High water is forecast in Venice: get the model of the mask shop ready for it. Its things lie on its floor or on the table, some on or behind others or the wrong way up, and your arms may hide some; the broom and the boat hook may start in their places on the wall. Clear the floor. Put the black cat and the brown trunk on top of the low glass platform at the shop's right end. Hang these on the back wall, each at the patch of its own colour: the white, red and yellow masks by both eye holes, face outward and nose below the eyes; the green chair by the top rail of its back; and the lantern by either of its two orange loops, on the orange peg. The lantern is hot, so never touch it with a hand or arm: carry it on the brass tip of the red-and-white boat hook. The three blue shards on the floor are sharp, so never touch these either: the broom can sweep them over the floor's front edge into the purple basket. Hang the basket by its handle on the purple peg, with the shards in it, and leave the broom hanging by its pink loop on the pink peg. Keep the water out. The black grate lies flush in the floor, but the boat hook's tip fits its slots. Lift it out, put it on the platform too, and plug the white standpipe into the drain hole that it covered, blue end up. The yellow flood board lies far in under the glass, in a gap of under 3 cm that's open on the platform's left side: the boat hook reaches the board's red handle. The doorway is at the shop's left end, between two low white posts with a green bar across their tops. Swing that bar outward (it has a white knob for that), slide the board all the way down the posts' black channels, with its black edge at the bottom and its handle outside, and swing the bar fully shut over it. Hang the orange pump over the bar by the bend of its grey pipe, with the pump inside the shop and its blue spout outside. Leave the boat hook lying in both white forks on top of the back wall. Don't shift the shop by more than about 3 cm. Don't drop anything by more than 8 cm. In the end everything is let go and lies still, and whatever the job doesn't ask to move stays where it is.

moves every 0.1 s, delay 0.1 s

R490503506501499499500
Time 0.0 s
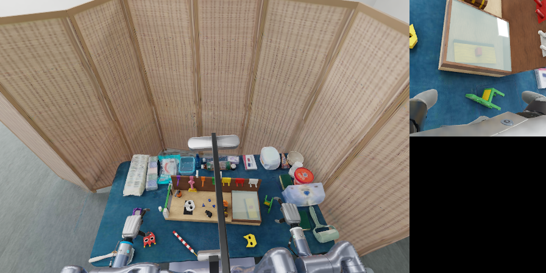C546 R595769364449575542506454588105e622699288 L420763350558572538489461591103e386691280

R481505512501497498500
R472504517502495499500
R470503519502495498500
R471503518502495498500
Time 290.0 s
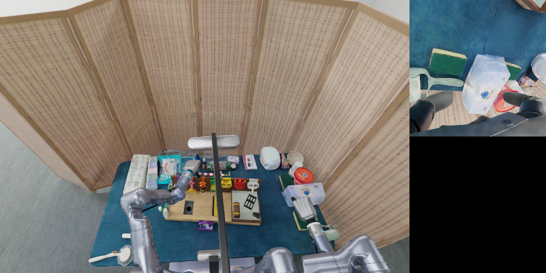C546 R620749360517590540460469586063e621671284 L492746413555584503508491599017e437662335

L478491490499490499500
L469502489499489498500
L465509488499487498500
L465511491500487499500
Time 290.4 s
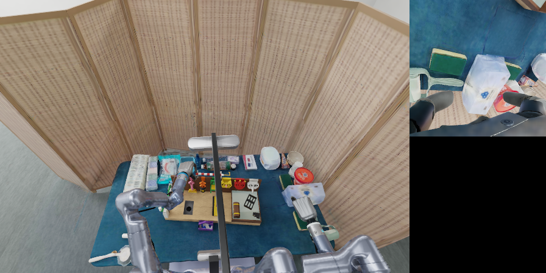C546 R620749360517590540460469586063e621671284 L483743409556582511492492599017e435658332

L466513494500488499500
L465515494499488499500
L477511495499492500500
L477511498499491500500
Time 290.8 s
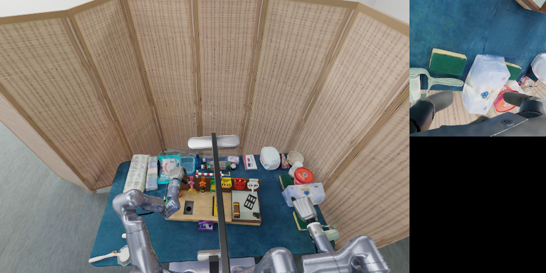C546 R620749360517590540460469586063e621671284 L470748405555581520475493597017e432660332

L472513499499488499500
L469515498499487500500
L470516498499485500500
L469518499498483500500
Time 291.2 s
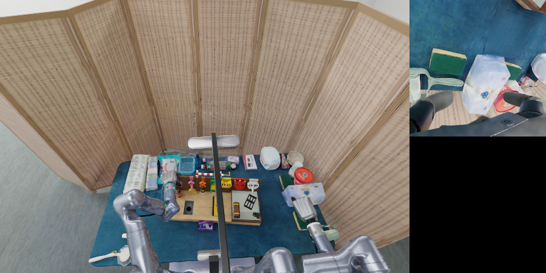C546 R620749360517590540460469586063e621671284 L459753404552581528459495591017e432663334

L479512501499488500500
L484511502500488500500
L482515501499483500500
L485518497498480501500
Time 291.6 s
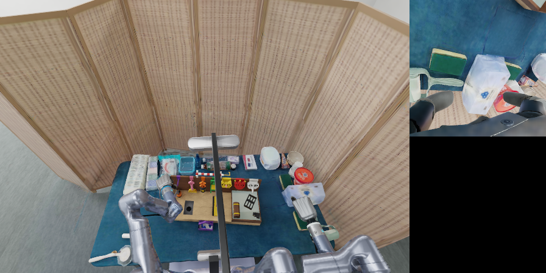C546 R620749360517590540460469586063e621671284 L449759403545581537440497580017e435668337

L491517496499481501500
L499519493498482501500
L502519492498482501500
L504511496499489500500
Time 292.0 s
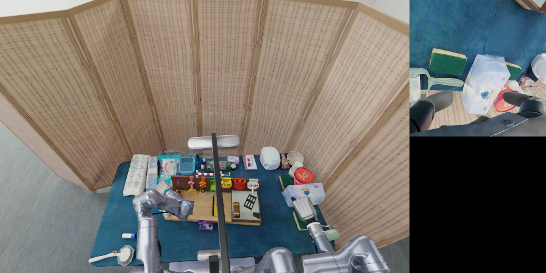C546 R620749360517590540460469586063e621671284 L445767400532583545420499560017e444677341

L505510497499492501500
L504510497499492501500
L507512496499493500500
L504508498500493501500
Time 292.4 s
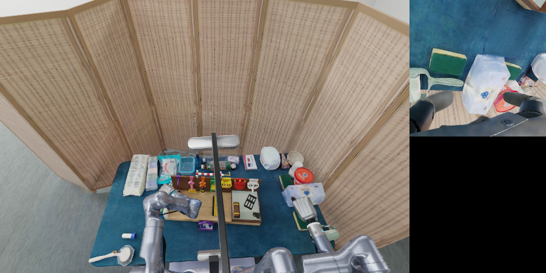C546 R620749360517590540460469586063e621671284 L447772398526585546413499550017e451683342

L503505499500496501500
L502504501500498500500
L501504502500497500500
L502506502500496500500
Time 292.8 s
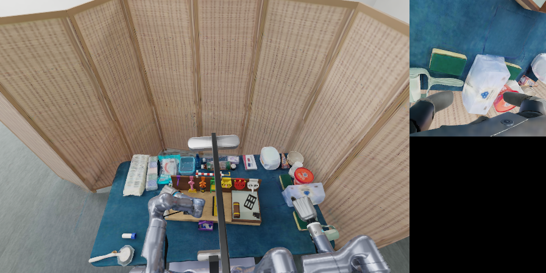C546 R620749360517590540460469586063e621671284 L449775397523585547411499545017e455687342

L503506502500496500500
L503506502499497501500
L502503502
hold
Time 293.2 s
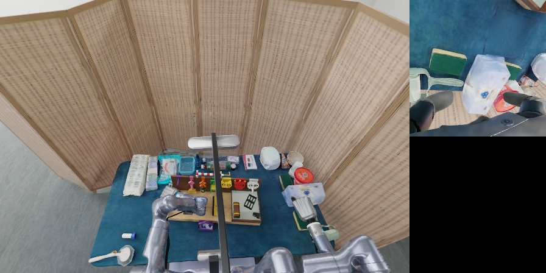C546 R620749360517590540460469586063e621671284 L450777398520586547409499541017e458690342

hold
hold
hold
L501505503
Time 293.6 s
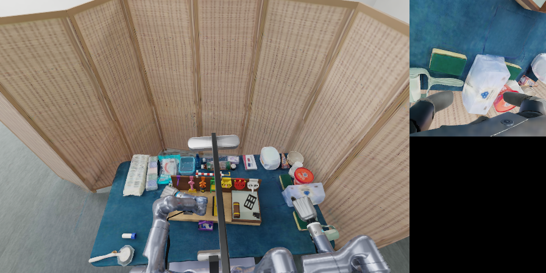C546 R620749360517590540460469586063e621671284 L450777398520586547409499541017e458691341

L502509505
L503510505
L501508505
L500505503
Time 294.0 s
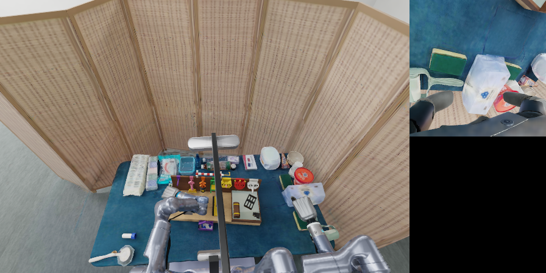C546 R620749360517590540460469586063e621671284 L451780399520586547409499540018e460694341

L500504503
L500505504
L501506504
L500506504
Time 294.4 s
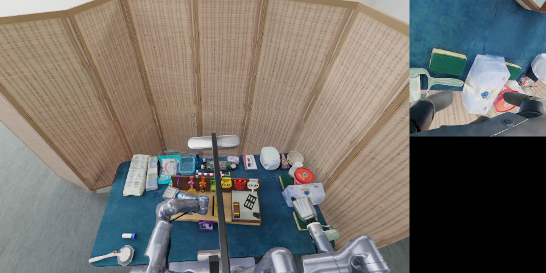C546 R620749360517590540460469586063e621671284 L451783401520586547409499540018e461696341

L500503503
L499501502
hold
hold
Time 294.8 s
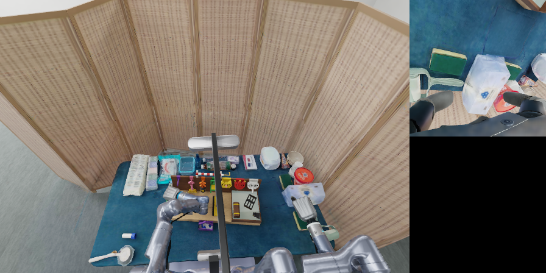C546 R620749360517590540460469586064e621671284 L451784401520586547408499540018e462698340

hold
L499500501500500500479
L500500500500500500479
L500500500500500500493
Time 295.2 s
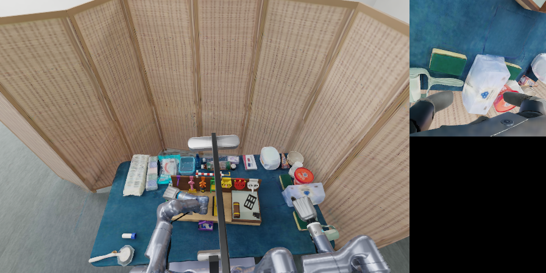C546 R620749360517590540460469586064e621671284 L451784401520586547409499540011e462698340

L500500500500500500493
L500500500500500500493
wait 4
L500493500
L500486500
L500482501500503500494
L501484500499506499494
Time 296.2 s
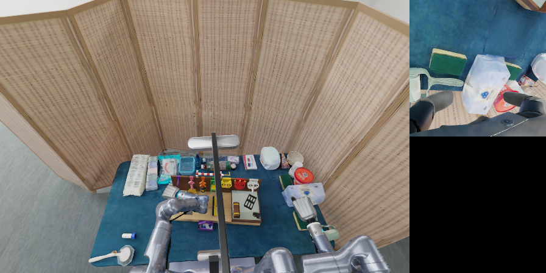C546 R620749360517590540460469586064e621671284 L451780402520586547409499541010e460695341

L501488501498512498494
L501493503497516497494
L500497502496518497494
L500499501496519497494
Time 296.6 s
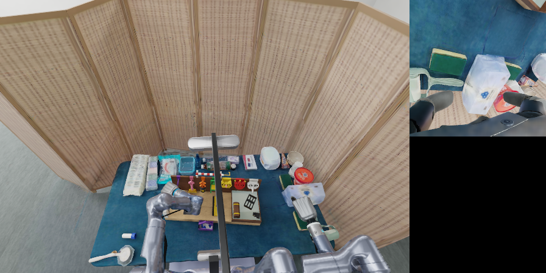C546 R620749360517590540460469586064e621671284 L452776403531586540418503557010e451686342

L499500498497519497494
L498501496497518497494
L498502492497518497494
L498502490498518497494
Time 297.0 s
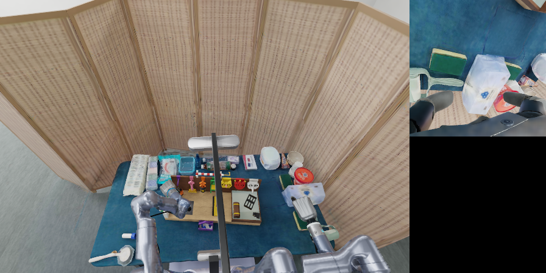C546 R620749360517590540460469586064e621671284 L452776403544586526437508577010e438679340

L498503485498519497494
L499503483499519497494
L499503478499518498494
L499503474500518498494
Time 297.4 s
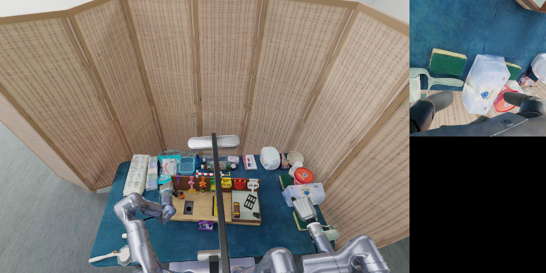C546 R620749360517590540460469586064e621671284 L453777397553584512462511592010e425676336

L500504468501518499494e464505483
L500505463502518499494
L502502477501510499494
L501503478501508500494
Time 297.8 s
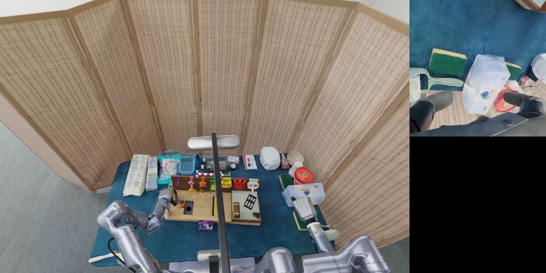C546 R620749360517590540460469586064e621671284 L454778385556583500486509599010e412678329

L505502471503511500494
L503505466502511500494
L504505467502510501494
L505507466502510502494
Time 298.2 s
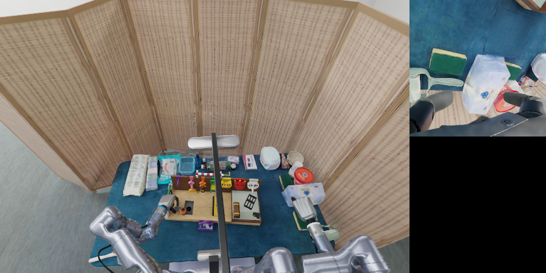C546 R620749360517590540460469586064e621671284 L456779376555583495500506600010e407681325

L507508464502510501494
L504505476501506500494
L505507477501506501494
L507508474503508502494
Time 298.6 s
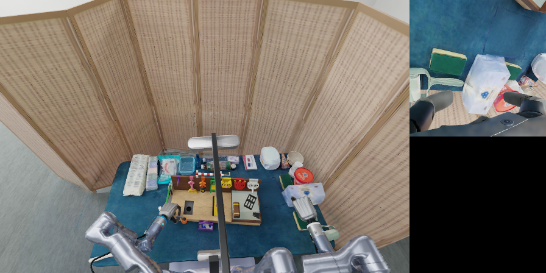C546 R620749360517590540460469586064e621671284 L459781363552585491514502599010e402686321

L507510472502507501494
L505511479501505501494
L504512485500503500494
L503511490501502500494
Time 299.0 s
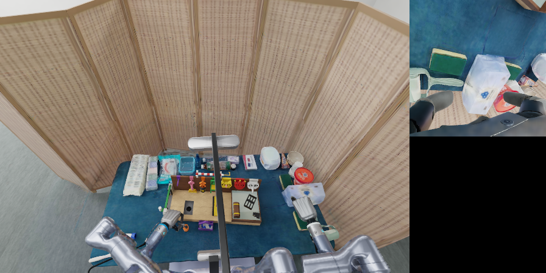C546 R620749360517590540460469586064e621671284 L462785353549586488524500597010e401693319

L500510495
L500510499
L499509501
L500505500
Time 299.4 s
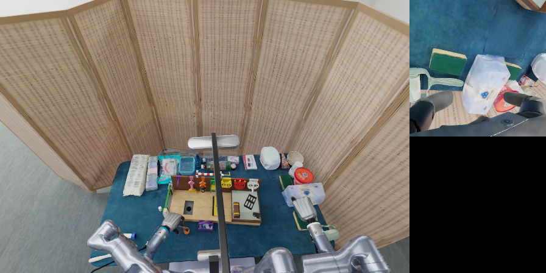C546 R620749360517590540460469586064e621671284 L462790351549586488525499597010e401698318

L500505500
L500506500
L499507500
L499507500
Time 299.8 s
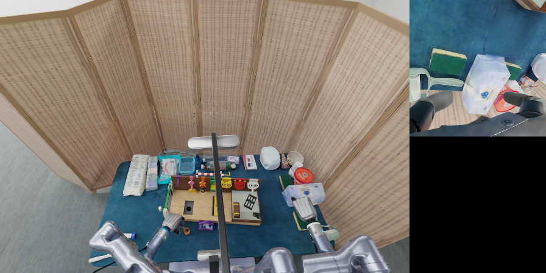C546 R620749360517590540460469586064e621671284 L462792351549586488525499597010e401700318

L499505500
L500502500
L500502499
L500502499
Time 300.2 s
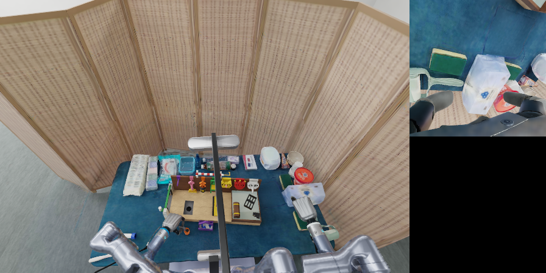C546 R620749360517590540460469586064e621671284 L462793352549586489525498597010e401701318

L500502499
L500502499499500500516
L500502499499500500516
L500502499499500501509
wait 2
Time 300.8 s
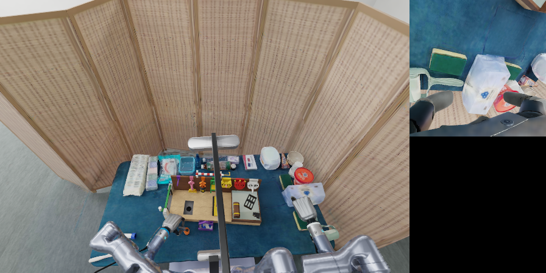C546 R620749360517590540460469586064e621671284 L462794351548587488525499597015e401701318

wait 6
L494491501
L489481503
L486476506503505502500
L486475506505511503500
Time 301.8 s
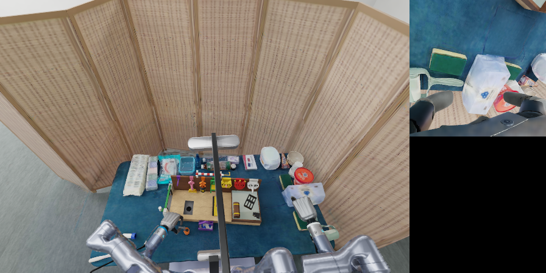C546 R620749360517590540460469586064e621671284 L460788352549587488526498597015e400695318

L483476509507514505500
L479478513508516507500
L479482515509516507500
L479486515510516508500
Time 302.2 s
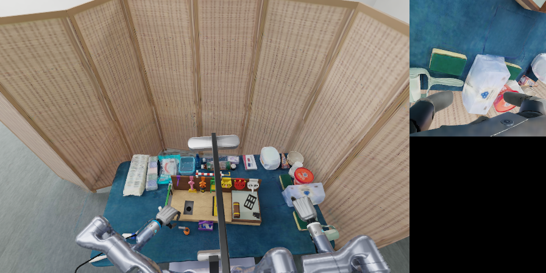C546 R620749360517590540460469586064e621671284 L455778356542590488546491589015e399681316

L481490514511516507505
L482493514511516507505
L482495513511515507506
L483496512512515507505
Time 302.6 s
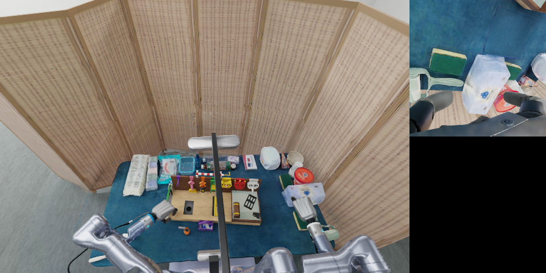C546 R620749360517590540460469586064e621671284 L448773361531595493566484574017e400676316

L484498510512515506507
L485499509512515506506
L484500508512514507507
L485500507512513507506
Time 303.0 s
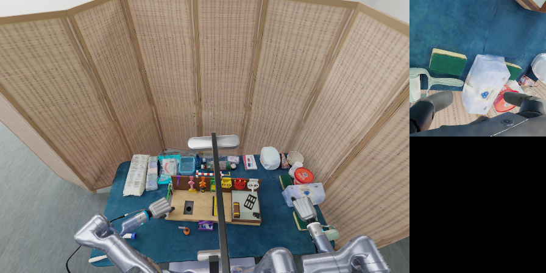C546 R620749360517590540460469586064e621671284 L443772365521598504582480554022e400678317

L486501506512513507506
L486501505512514507505
L486500505512513507505
L487500505513513507500
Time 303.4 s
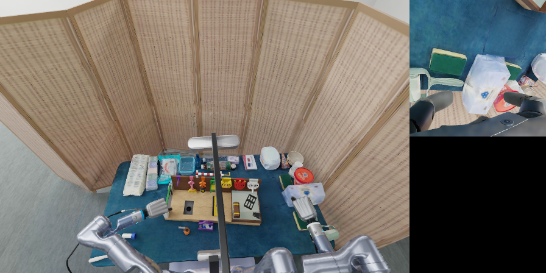C546 R620749360517590540460469586064e621671284 L437771368513597518593481533027e400682317

L487500504513513507500
L487500503512513507500
L488500504512512508500
L490501504512511508500
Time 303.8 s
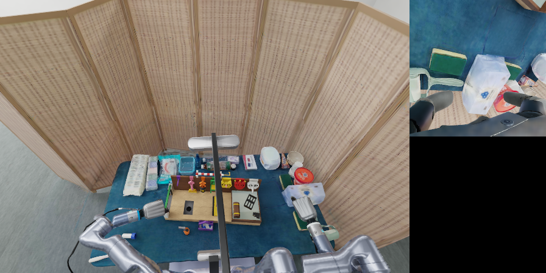C546 R620749360517590540460469586064e621671284 L433770370508594534599487512027e399687318

L493501502507507505500
L494503501506506504500
L494504503508508505500
L496503501505506504500
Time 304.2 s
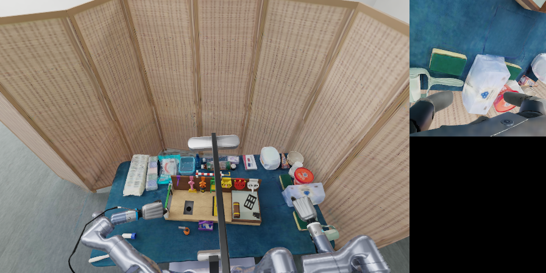C546 R620749360517590540460469586064e621671284 L430771371505589545600495499028e400689318

L497504502503504503500
L497506503503504503500
L498506503503503503500
L498503500
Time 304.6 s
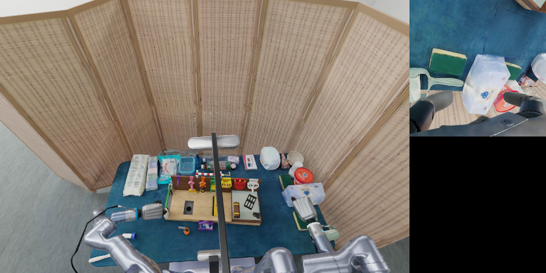C546 R620749360517590540460469586064e621671284 L430772372505587549600499492028e400692319

L498502499
L499501499
L499501499
L498501499
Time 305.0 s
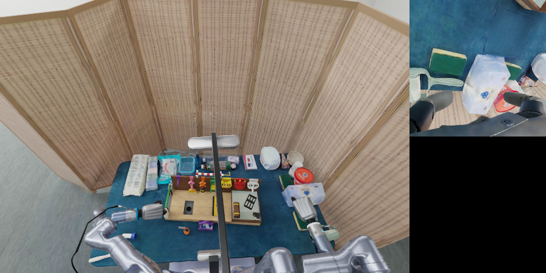C546 R620749360517590540460469586064e621671284 L430772372504586550600500492028e401693319

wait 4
L500508505
L501514508
L502512507
L502509506
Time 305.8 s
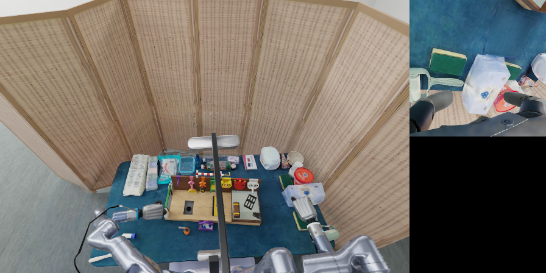C546 R620749360517590540460469586064e621671284 L429776374503587549600501491028e401698319

L501508507
L501507506
L502502503
L502500501
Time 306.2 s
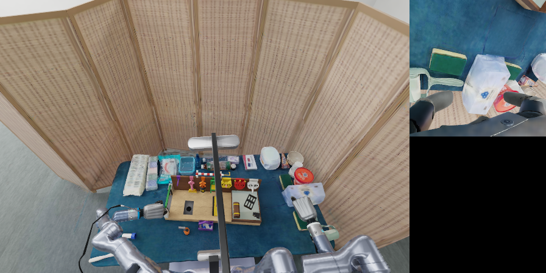C546 R620749360517590540460469586064e621671284 L429779376504587550600501491028e403703319

hold
hold
L501499501500500499487
L501499501500500499487
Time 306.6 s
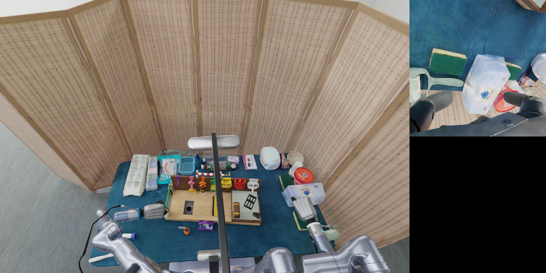C546 R620749360517590540460469586064e621671284 L429779376504587549600501491027e403703319

L501500501500500500495
hold
hold
hold
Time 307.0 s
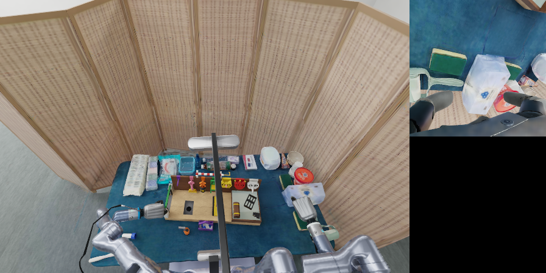C546 R620749360517590540460469586064e621671284 L430779376504587549600500491021e403703319

L502500499500498500500
L505500499500496500500
L506500498499495500500
L507500498499495500500
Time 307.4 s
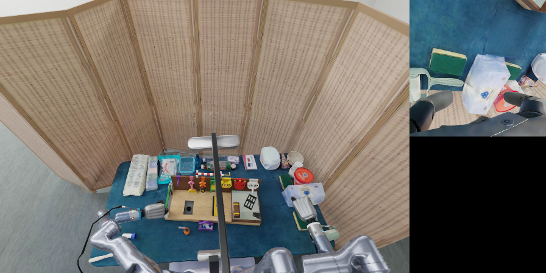C546 R620749360517590540460469586064e621671284 L431779376502586550600501495021e402700320

L507500498499495499500
L506500498499497499500
L503500498
hold
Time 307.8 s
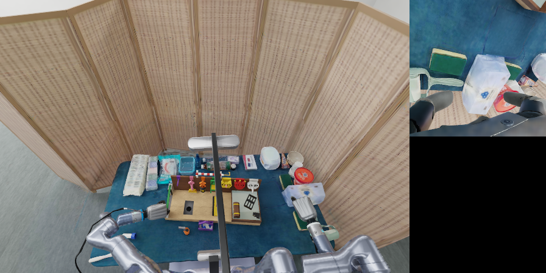C546 R620749360517590540460469586064e621671284 L433779375500587550600500500021e401695320

hold
hold
L506499499500496500500
L511499499500492500500
L518500497499488499500
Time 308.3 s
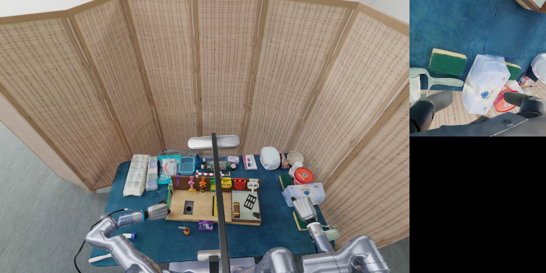C546 R620749360517590540460469586064e621671284 L434779375497586550600501504020e401692320

L521500497499486499500
L524500496498486499500
L524500497498485499500
L524500499499485499500
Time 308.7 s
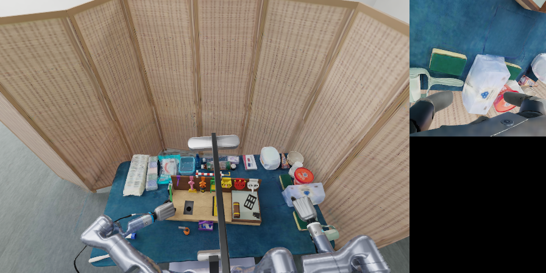C546 R620749360517590540460469586064e621671284 L441779376487586549597501524020e400686319

L524501499498486498500
L524501500498486498500
L524501501499486498500
L522501500498488497500
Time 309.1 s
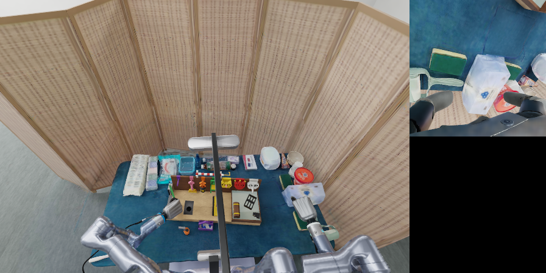C546 R620749360517590540460469586064e621671284 L448779377477585547591502542020e400686318

L520501500498490497500
L516500501499492498500
L515499502499493498500
L513499503499494499500
